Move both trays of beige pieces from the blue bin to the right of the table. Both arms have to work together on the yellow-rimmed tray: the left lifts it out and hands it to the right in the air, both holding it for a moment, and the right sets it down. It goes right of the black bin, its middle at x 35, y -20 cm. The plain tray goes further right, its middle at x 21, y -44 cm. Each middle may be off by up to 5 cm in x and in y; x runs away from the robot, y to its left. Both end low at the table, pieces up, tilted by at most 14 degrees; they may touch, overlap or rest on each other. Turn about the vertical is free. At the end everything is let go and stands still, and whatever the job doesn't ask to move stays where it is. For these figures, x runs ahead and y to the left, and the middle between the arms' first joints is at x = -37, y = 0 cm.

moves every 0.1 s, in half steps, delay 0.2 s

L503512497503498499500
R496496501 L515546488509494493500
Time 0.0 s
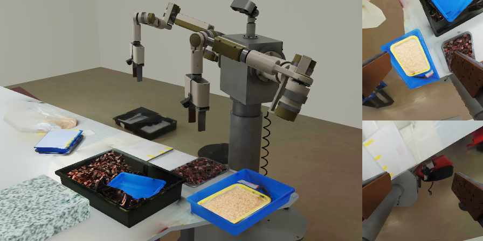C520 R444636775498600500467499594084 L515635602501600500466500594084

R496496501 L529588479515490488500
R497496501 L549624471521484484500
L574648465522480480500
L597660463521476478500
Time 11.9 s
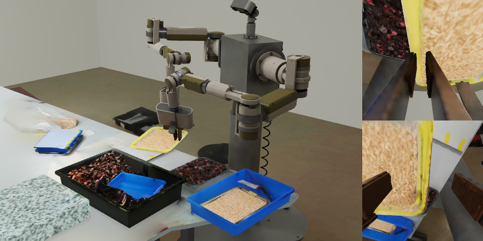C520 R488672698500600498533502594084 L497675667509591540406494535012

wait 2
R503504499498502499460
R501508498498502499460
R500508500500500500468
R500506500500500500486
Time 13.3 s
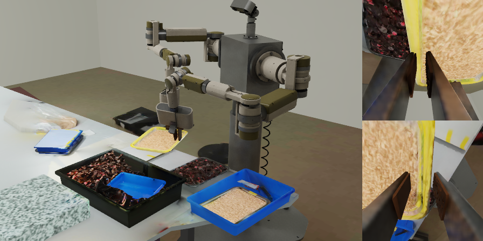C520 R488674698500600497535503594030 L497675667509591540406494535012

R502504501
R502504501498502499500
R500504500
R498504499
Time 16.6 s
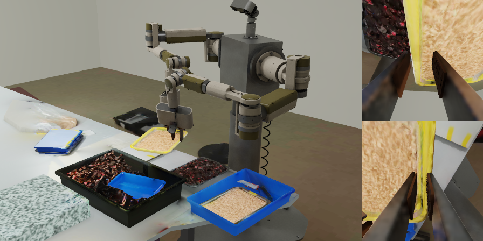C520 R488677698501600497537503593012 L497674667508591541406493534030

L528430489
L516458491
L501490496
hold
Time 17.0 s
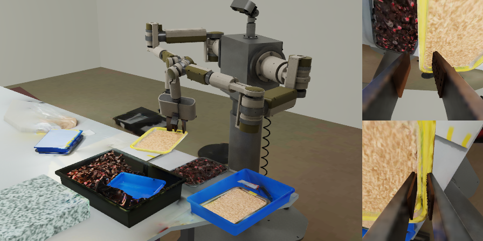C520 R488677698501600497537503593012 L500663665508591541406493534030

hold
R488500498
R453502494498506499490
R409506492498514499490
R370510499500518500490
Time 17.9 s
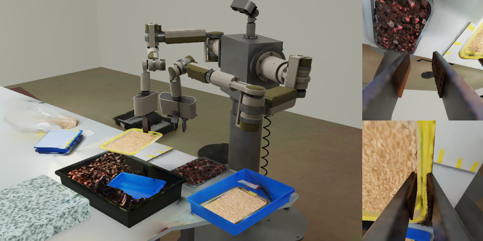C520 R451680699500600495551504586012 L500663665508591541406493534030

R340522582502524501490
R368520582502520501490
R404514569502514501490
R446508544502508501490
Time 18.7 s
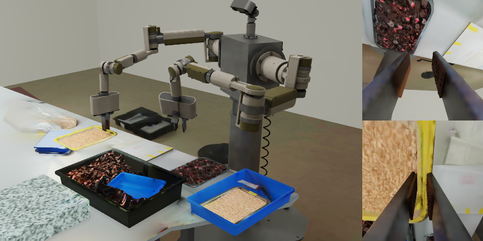C520 R410686721498600497568503573012 L500663665508591541406493534030

hold
R494552500
R489648502
R498668506
R511588506
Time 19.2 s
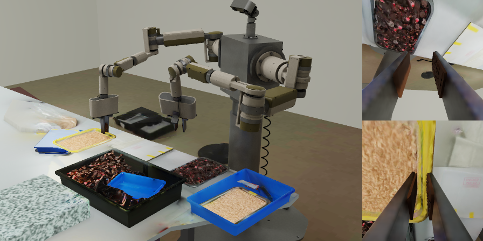C520 R408694720497600496568505573012 L500663665508591541406493534030

R506520502
hold
hold
hold
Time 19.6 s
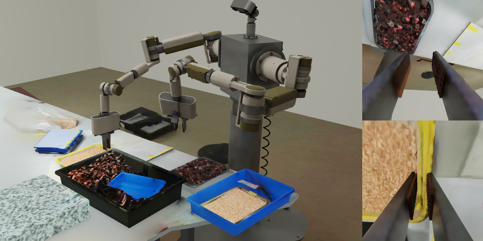C520 R409711721499600497568503573012 L500663665508591541406493534030

R500504500
R500510500499502502490
R500512500
R500514500
R500512500
R499508502
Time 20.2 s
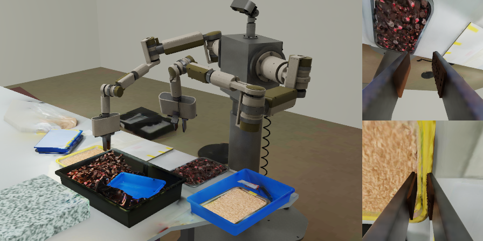C520 R409713721498600497568504573012 L500663665508591541406493534030

R500504500500500500519
R500500500500500500519
R502500501500500500511
hold
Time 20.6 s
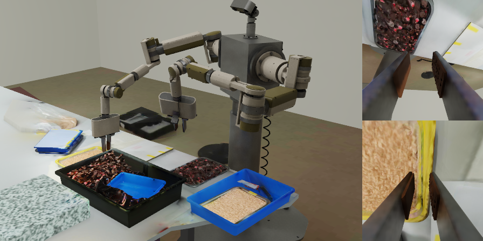C520 R408714721497600497569504573025 L500663665508591541406493534030

hold
hold
R500486500
R500472500
R522442493
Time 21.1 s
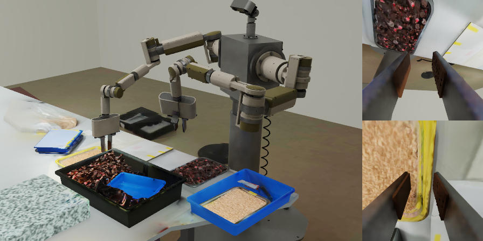C520 R409713721497600496568505573030 L500663665508591541406493534030

R544420484
R549412484
R550412484
R549412484
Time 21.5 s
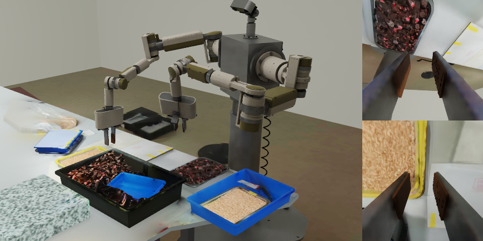C520 R415701719497600497568504573030 L500663665508591541406493534030

R551410482
R550412484
R549412484
R549412482
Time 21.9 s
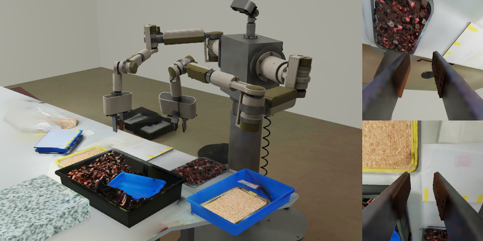C520 R428680715497600497568504573030 L500663665508591541406493534030

R549410482
R527448491
R505486498
hold
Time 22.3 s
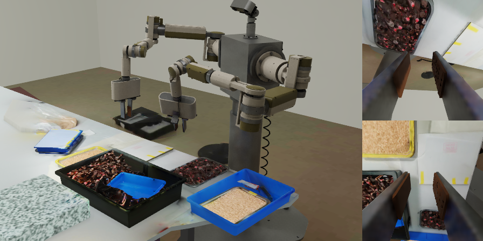C520 R437663712497600496568505573030 L500663665508591541406493534030

hold
L500504494
L504512478502504501500
L506522453501506503500
L513532430501508504500
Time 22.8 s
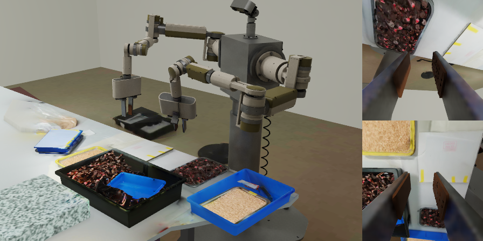C520 R437663712497600496568505573030 L500664664508591541406492535030

L522544410501510504500
L532554395501510504500
L545560382501512504500
L561564373499514504500
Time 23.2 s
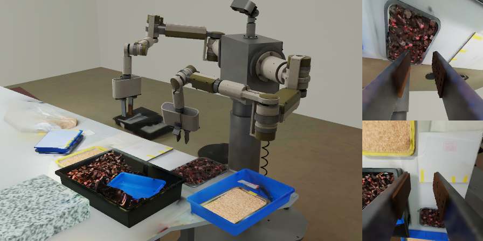C520 R437663712497600496568505573030 L505673645508591541411488543030

L577568371497514503500
L592568372497514501500
L604564378498516499500
L615560384497516497500
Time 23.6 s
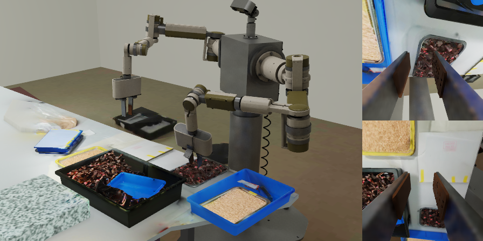C520 R437663712497600496568505573030 L520688618510592538418486555030

L622552393497516497500
L621542408497514497500
L614534420498512495500
L604524436498512495500
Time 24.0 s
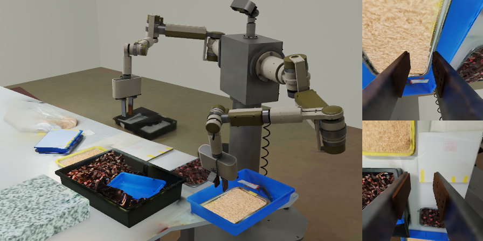C520 R437663712497600496568505573030 L545699595516593534426489566030

L589516449498510495500
L566510465499508496500
L538506482
L514502492
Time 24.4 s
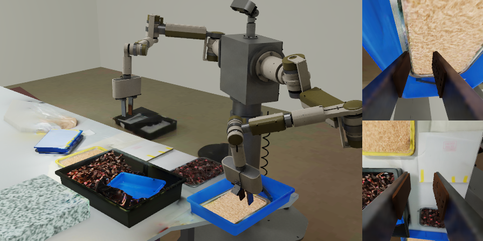C520 R437663712497600496568505573030 L563703584522593531431492572030

hold
hold
hold
hold
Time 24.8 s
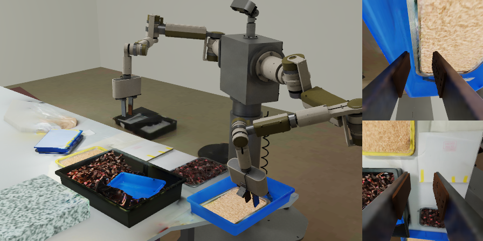C520 R437663712497600496568505573030 L566703583523592531432493573030

L502510501
L502518501
L504520501
L504520501
L502520501
L502520501
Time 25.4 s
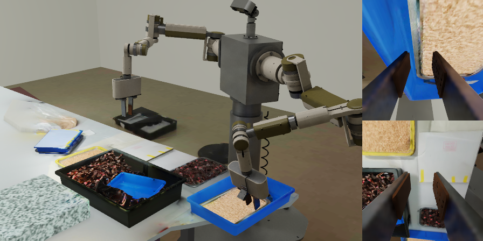C520 R437663712497600496568505573030 L567707583523592531432493573030

L502518501
L504516501
L502514501
L500510500
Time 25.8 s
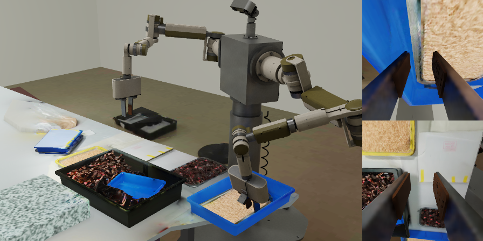C520 R437663712497600496568505573030 L568711583523592531432493573030

L500506500
L502504501
L500502500500500500470
L500502500500500500470
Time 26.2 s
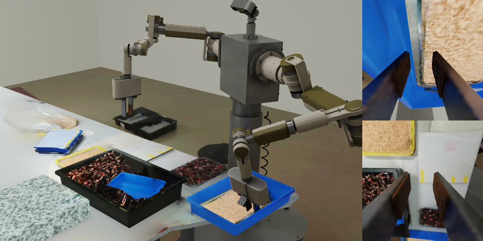C520 R437663712497600496568505573030 L568713583523592531432493573030

L501500498500500500489
L501500498500500500489
L500500500500500500489
L500496500
L500492500
L500482500
L500472500
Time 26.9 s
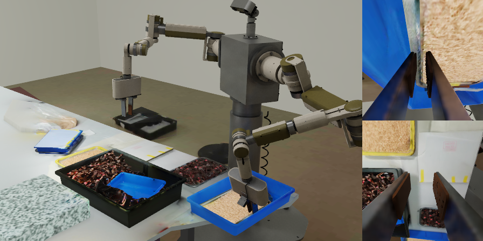C520 R437663712497600496568505573030 L567712583523592531432493573012

L500448500
L498428499
L480412501
L464402506
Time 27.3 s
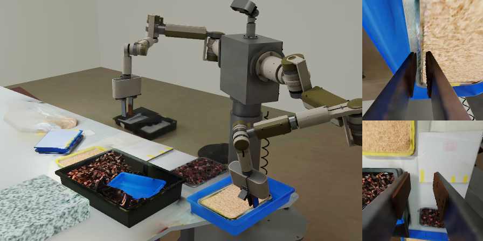C520 R437663712497600496568505573030 L568702583524592531432493573012

L442410507
L427418507
L456454505
L486490503
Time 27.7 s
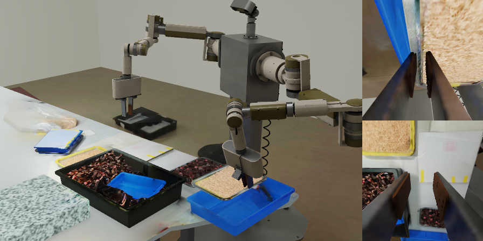C520 R437663712497600496568505573030 L558682584524592531431493572012

hold
hold
L492500504
L467500516497496501490
L435500534497494501490
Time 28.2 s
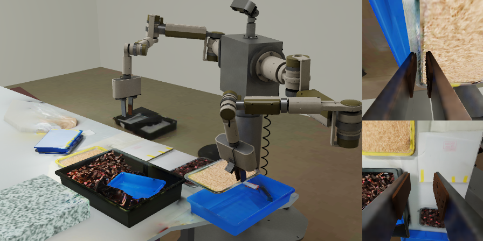C520 R437663712497600496568505573030 L555681585523592531432493573012

L408500554497492501490
L389498577497490503490
L378496600499490504490
L375492620499490502490
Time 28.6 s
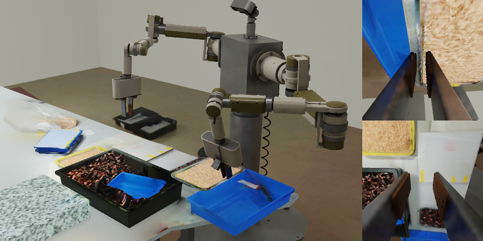C520 R437663712497600496568505573030 L537681596520593530426494567012

L378490641500488500490
L391488654502488501490
L407486662502490501490
L426484661503490499490
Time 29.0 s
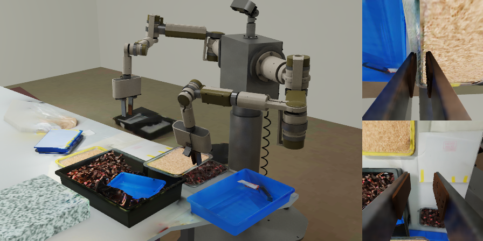C520 R437663712497600496568505573030 L511679624515593532419493558012

L446486648503492497490
L462488627503494499490
L477490598503496499490
L490494558
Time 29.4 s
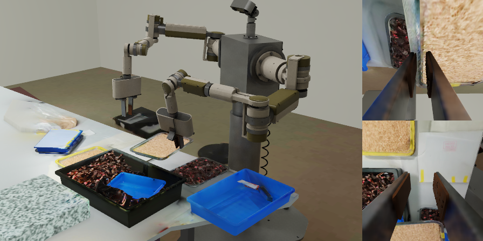C520 R437663712497600496568505573030 L498676656514593535414493551012

L496498522
L499500504
hold
hold
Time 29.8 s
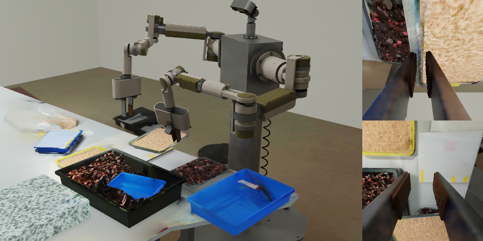C520 R437663712497600496568505573030 L496675663514592536414493550012

hold
R530506481500496500500
R608520444501486498500
R697534416503476497500
R741538422503472497500
R727532449501472498500
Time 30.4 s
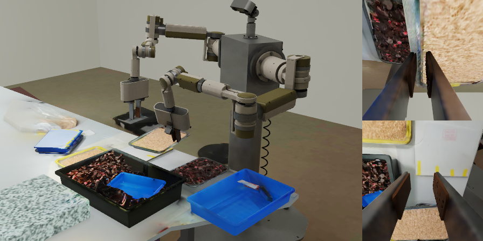C520 R459667702497600498562503578030 L496675663514592536414493550012

R651520478501480498500
R562508495503490499500
R511502498
hold
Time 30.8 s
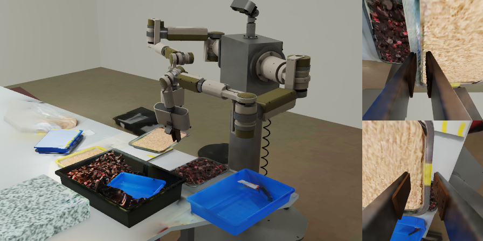C520 R493672696500600498550502587030 L496675663514592536414493551012

hold
hold
R500504500
R500506500
R500506500498502499500
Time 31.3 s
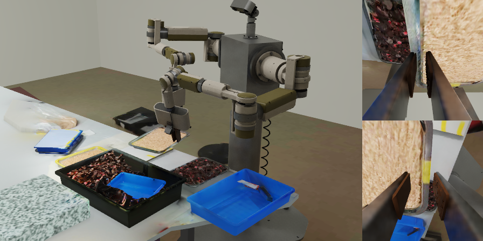C520 R493672695500600498550502586030 L496675663514592536414493551012

R500506500
R499508502
R500504500
R502504501
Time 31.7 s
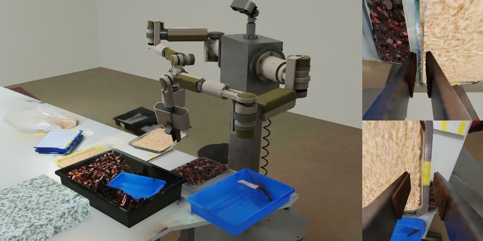C520 R492673696500600498551502586030 L496675663514592536414493551012

R500504500
R500504500
R500504500
R501506498
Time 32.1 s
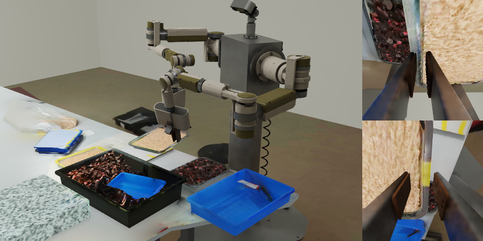C520 R493674696500600498551502586030 L496675663514592536414493551012

R500506500
R500504500
R500504500
R502504501
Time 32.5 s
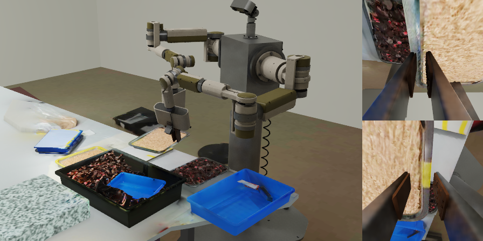C520 R493675696500600498551502586030 L496675663514592536414493551012

R500504500
R500504500
hold
hold
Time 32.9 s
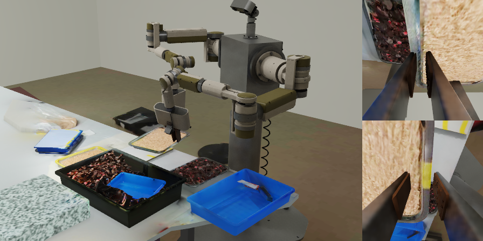C520 R493676696500600498551502586030 L496675663514592536414493551012

hold
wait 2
R500502500498502499470
R500500500497502501470
R500500500500500500489
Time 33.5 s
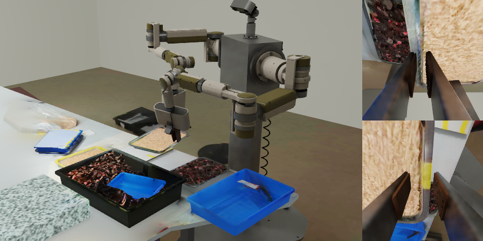C520 R493676695500600498551502586021 L496675663514592536414493551012

R500500500500498500489
R500500500500500500489
hold
hold
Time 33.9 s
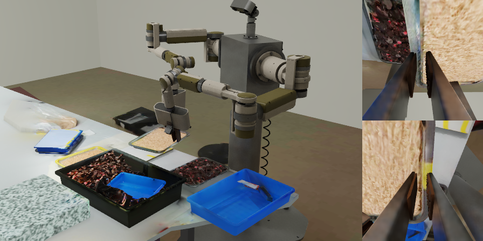C520 R493676695500600497551503586012 L496675663514592536414493551012

hold
hold
L501500503500498500519
L500500500500498500519
L500500500500500500511
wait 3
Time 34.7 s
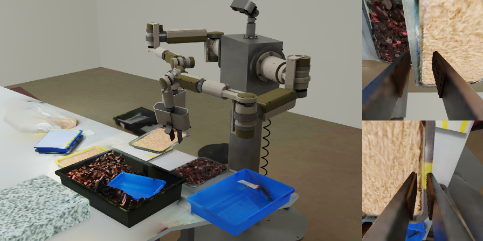C520 R493676696500600497551502586012 L496675663514592536413493550030

L501488498
L500476500
L512450491
L524430486
L514456490
L501490496
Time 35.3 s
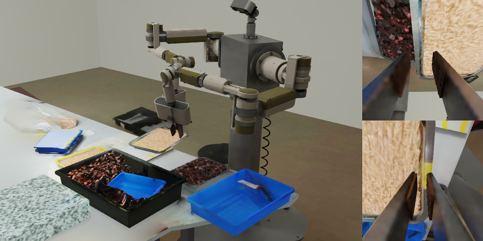C520 R493676696500600497551502586012 L498665662513592537414493550030

hold
hold
R493502502500504500490
R473504509500516500490
R449510524498534499490
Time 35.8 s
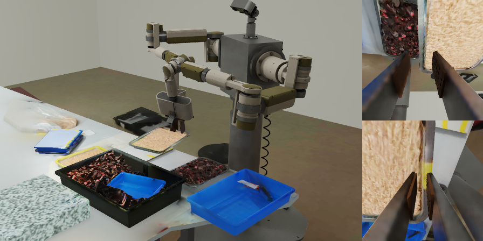C520 R493676696500600497552502586012 L499663662513592537414492550030

R427514537499548497490
R409520552499560497490
R397524567499570497490
R391530584501576496490
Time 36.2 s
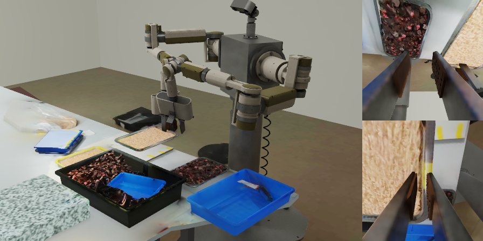C520 R478679703500600496579503562012 L499663662513592537414492550030

R388534597501582498490
R392534610503584499490
R400536617503582499490
R410536618503576499490
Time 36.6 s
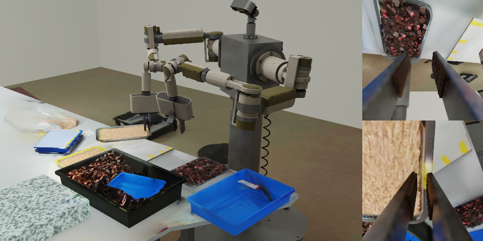C520 R454686723499600498600501505012 L499663662513592537414492550030

R423532619504570499490
R435528608504564501490
R451524593504552501490
R467518573502538501490
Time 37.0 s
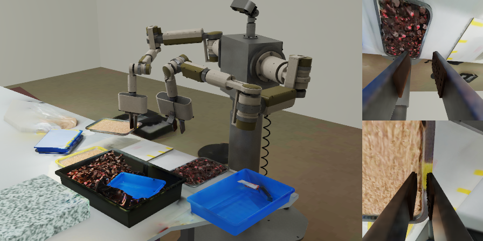C520 R438693747499600501587502452012 L499663662513592537414492550030

R482510544500522500490
R492504516502508501490
hold
hold
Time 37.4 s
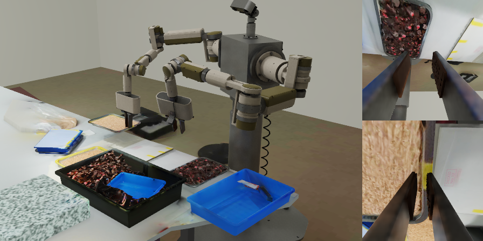C520 R432696757498600503577503436012 L499663662513592537414492550030

hold
hold
R500530500
R500590500
R504602501
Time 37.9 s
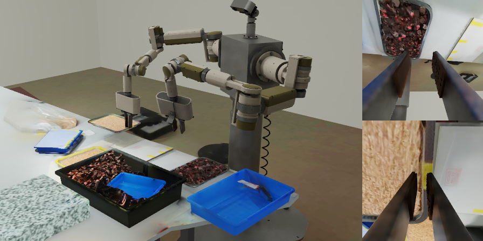C520 R432698757497600503577504436012 L499663662513592537414492550030

R508552503
R504510501
hold
hold
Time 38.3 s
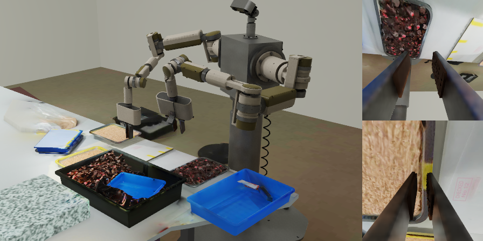C520 R433711757498600503576503435012 L499663662513592537414492550030

hold
R500506500
R500510500
R500514500498498499490
R500516500
R499512502
